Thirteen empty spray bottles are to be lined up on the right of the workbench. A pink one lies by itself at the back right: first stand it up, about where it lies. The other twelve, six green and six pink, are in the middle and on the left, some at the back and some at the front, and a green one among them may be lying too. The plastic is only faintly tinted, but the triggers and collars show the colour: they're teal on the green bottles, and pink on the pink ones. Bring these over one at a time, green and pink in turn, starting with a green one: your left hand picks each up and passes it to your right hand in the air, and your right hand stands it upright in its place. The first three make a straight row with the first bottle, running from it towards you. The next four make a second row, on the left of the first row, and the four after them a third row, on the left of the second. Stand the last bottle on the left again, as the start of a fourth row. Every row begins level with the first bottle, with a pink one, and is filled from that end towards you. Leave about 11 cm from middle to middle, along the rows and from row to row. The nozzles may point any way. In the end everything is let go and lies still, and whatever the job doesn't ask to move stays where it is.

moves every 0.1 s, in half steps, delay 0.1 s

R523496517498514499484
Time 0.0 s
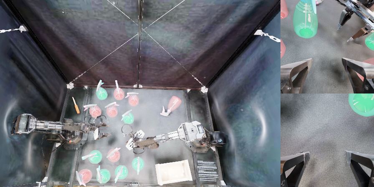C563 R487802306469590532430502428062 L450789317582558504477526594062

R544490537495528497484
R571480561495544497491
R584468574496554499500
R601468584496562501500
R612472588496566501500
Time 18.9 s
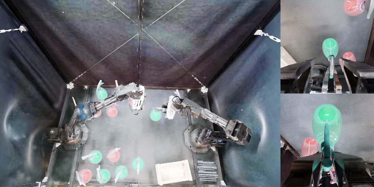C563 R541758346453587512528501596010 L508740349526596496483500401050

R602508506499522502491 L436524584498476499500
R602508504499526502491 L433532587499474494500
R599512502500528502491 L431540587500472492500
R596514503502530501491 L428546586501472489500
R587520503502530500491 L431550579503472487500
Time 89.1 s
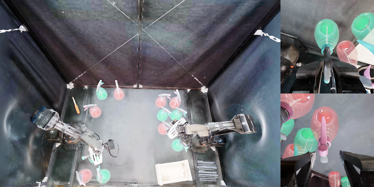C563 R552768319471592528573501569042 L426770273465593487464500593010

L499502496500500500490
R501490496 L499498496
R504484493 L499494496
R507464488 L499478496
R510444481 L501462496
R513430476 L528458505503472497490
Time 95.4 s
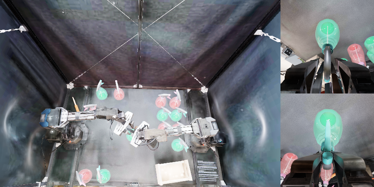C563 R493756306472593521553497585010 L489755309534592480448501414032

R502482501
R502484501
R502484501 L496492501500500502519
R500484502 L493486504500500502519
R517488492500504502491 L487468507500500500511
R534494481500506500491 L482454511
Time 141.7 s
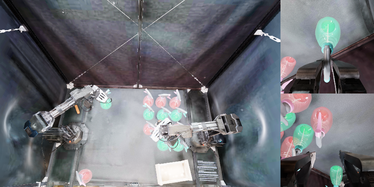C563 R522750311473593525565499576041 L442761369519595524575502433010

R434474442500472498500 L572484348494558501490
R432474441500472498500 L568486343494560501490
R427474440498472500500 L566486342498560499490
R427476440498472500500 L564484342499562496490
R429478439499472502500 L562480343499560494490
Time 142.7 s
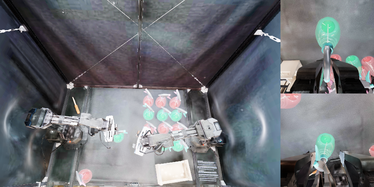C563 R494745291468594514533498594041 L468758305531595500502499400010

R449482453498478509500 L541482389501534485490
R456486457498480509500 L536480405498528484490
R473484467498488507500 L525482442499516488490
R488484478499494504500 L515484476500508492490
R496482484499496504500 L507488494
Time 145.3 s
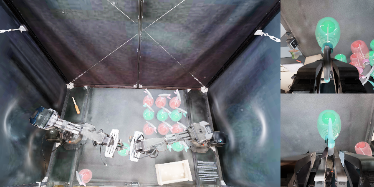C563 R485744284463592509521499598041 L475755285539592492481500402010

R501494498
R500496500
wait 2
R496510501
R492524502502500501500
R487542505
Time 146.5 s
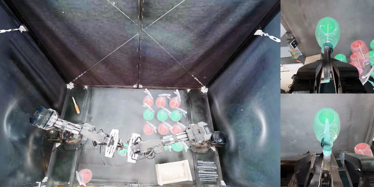C563 R480752282461592509519499598041 L475755285539592492481500402010

R497524513501504498460
R499518515501504498460
R501512514501504498472
R503512512501502496490
R503512512501502496490
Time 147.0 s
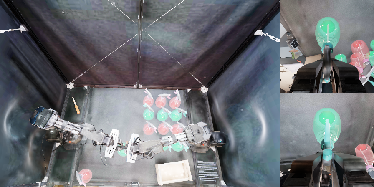C563 R480754283461592509519498598010 L475755284539592492480500402010

R501512512501504498490
R501512512 L500500500498500500524
R501512512 L500500500498500500524
R501512514 L500500502500500500519
R501512514
R503512512
R503512512
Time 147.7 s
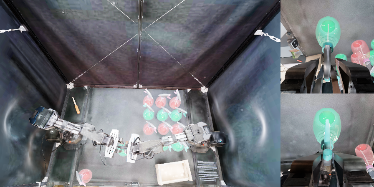C563 R480754283461592509519498598010 L475755284539592492480500402032

R500510510
R500506510 L498494500500498502519
R500506510 L494488501500498502519
R518510506501506494491 L486468503500500502511
R534514504500510492491 L478452503
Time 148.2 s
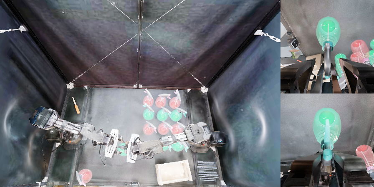C563 R480755283462592510520498598010 L475752285539592492480500402050

R549514506500516492491 L474440504
R557502505499520496491 L470434505
R563494503500526498491 L452452487502506501500
R563496505500528500491 L435472469505512503500
R564496509500530502491 L413496447508522506500
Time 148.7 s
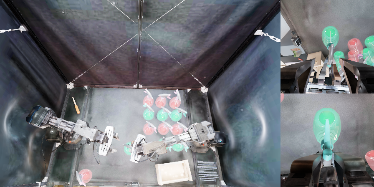C563 R490759284469594514535497594010 L468741285539592492479501402050

R567498512500532502491 L398516439508528508500
R567498514501532504491 L387532433508532508500
R565498515501532504491 L381540428508536508500
R566502517501530504491 L377546427506540507500
R566504517501530504491 L376552430505544505500
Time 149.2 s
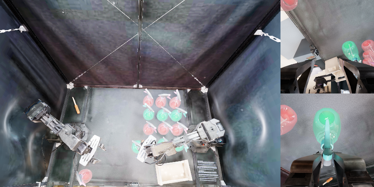C563 R505759287472593523559499580010 L443743269534593486454504411050

R566506517501530504491 L376552434503546503500
R562508516501530504491 L380554433501546504500
R560514516501526504491 L386552440497544503500
R557518515502524501491 L391550442497542503500
R548520513502522501491 L406544453496536501500
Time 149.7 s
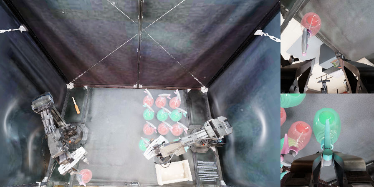C563 R516761290474592528575501566010 L421750256528592474429502430050

R544520512502518500491 L418540460496532501500
R529514507501510498491 L450532479499518502500
R516508504 L477522491502508501500
R507504502 L494518501
R507504502 L496518501
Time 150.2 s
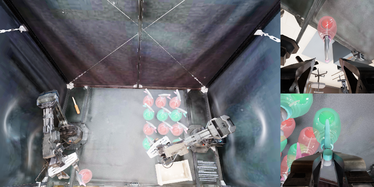C563 R522763292477592531581500559010 L409754249523591465418499443050

R507504502 L496516501
R506502501 L496516501
R504504501 L496516501
R504504501 L496518501505498503500
R504502501 L496518501505498503500
R504502501 L496518501
R504502501 L497518503507500502500
R504502501 L496516501507500502500
R504502501 L496516501
R504504501 L496516501
R504502501 L496516501
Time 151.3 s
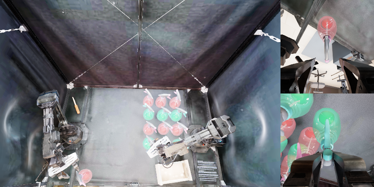C563 R522764292477592531581500559010 L409754249523591465418499443050

L496516501
L496516501
L496516501
L496514501
L498510500
L498506500
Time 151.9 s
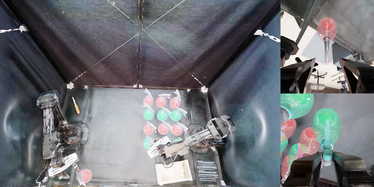C563 R523764292477592531581500559010 L408755249523591467418500443050

L500506500
L500506500
L500502500
hold
R500508498500500502491 L503520497
R499516496501500504491 L506534492
R501520494 L511548487
R501520496501498506491 L514556482
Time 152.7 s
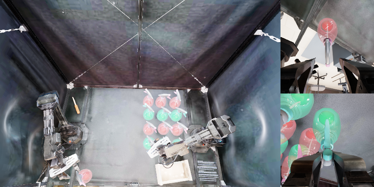C563 R523766291476592532581501558010 L409760248522592467418500443050

R500514498 L517556484
R498510499 L515552484
R498506500 L512536489
L511526493
R500502500500500500533 L508514498500498500460
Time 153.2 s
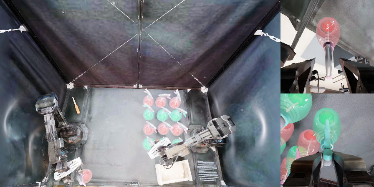C563 R523768291474591532581502559010 L411769244522592467418500443050

R498500500500500500533 L506508501500498500460
R498500500500500500525 L504504501500500500461
R498500500500500500506 L504504501500500500480
L503504503500500500490
L505502503500500500490
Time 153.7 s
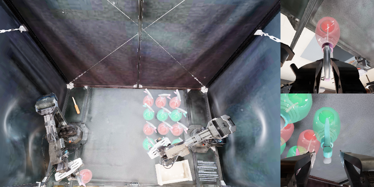C563 R523768291474591532581502559042 L411770244522592467418500443010

L503502503500500500490
R501492498 L502500501
R503484495 L501496504
R507466488 L502480501
R508448482 L502462501
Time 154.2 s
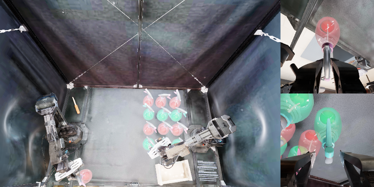C563 R524767291476591533581500559042 L411770245522592468418500443010

R510432473 L530454511500488500490
R512426472 L557454523502478500490
R491432473496490501500 L589462542504466499490
R470440477497482497500 L606466552504460501490
R440450482497472495500 L618470561504456501490
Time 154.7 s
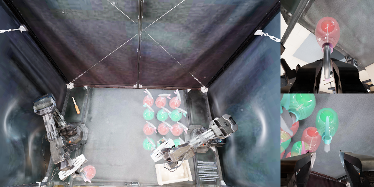C563 R525753286474591531577501563042 L423763251526593475429501430010

R424460486496468493500 L624472566502454501490
R407466492497464495500 L629476573502452500490
R400470496495460495500 L630476577500454500490
R398472494496456499500 L628478577498458499490
R396476497496454501500 L627476580497460497490
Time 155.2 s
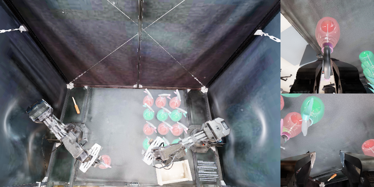C563 R507747283471593521553497585042 L450759268532594488457503410010

R399478498497456505500 L620478577495464495490
R401480500498458507500 L613478575494468493490
R415482505498464507500 L598476564494476491490
R423486505498468509500 L587474553493482489490
R450490506498482507500 L555480530494490491490
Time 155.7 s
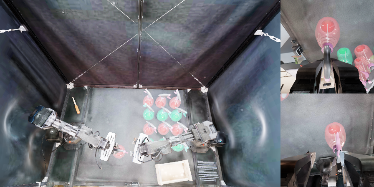C563 R490744282465593511526498597042 L470757282536593493477501403010

R475492506499494504500 L528484514496496493490
R489490505 L511486501
R493492504 L506486501
R495492503 L506486501
R495492503 L506486501
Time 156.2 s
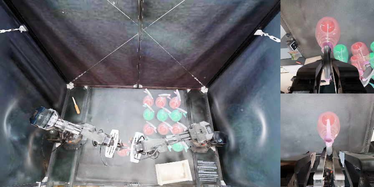C563 R485744282463592509521499598042 L475756285537592493481500402010

R495492505 L506486499
R495492503 L506486499
R495492503 L506486501
R495492503 L506486501
R495492503 L506486501
R495492503 L506486501
R495494503 L506486501
R497496503 L504488499
R499498502 L502490501
L500494502
L500494502
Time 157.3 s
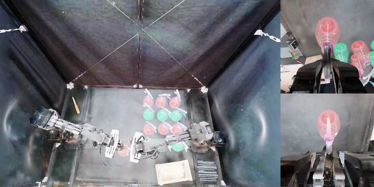C563 R485743283462592509521499598042 L475755284539592492480500402010

L500494502
L500494502
L500494502
L500494502
L500494502
L499496502
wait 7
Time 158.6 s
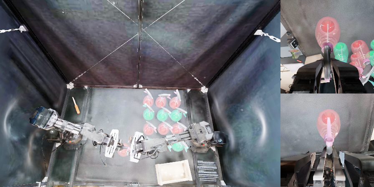C563 R485743283462592509521499598042 L475755284539592492480500402010

hold
R496514499
R492528500502504500500
R488546501
R485562499503506497500
R486560501
R487556505
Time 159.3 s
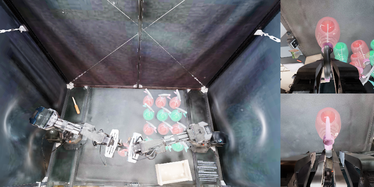C563 R481750283461592510523499597042 L475755284539592492480500402010

R492542502
R497532505
R501522504500502498460
R503514505500502498460
R505514505501502496472
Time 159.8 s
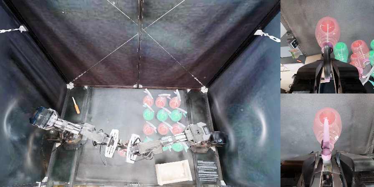C563 R480755283461591510522499597019 L475755284539592492480500402010

R505508503501502498490
R505510503501502498490
R505510503501502498490
R505508503 L500500500500500500524
R505508503 L500500500500500500524
R505510503 L500500500500500500519
R505508503
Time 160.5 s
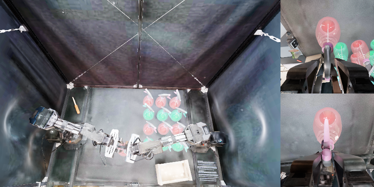C563 R479755283461591511523498597010 L475754284539592492480500402032

R505508503
R505508503
R506506501
R506508501 L498494500500500500519
R505506503 L494486501500500500519
R523512511501500489490 L486468501500500500511
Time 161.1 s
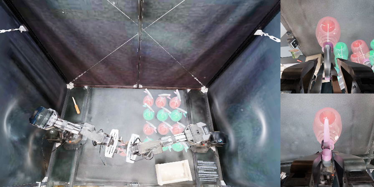C563 R479755283461592511523498597010 L475754285539592492480500402049

R542516520502498483490 L482450502
R548516552502504481490 L480432503
R544504578499512488490 L478426503
R536496611498522492490 L470436503
R529494625499526496490 L464448505
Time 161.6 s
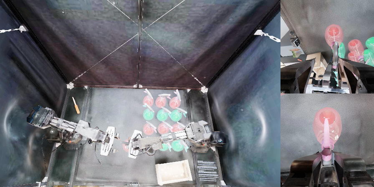C563 R486759292471595512526495596010 L470744287539592492481500402050

R524496640498530499490 L456464507500500500500
R520496648498532500490 L452474508
R519498654499532504490 L449486509
R519498654499532506490 L445498510
R519498654500530508490 L443506510
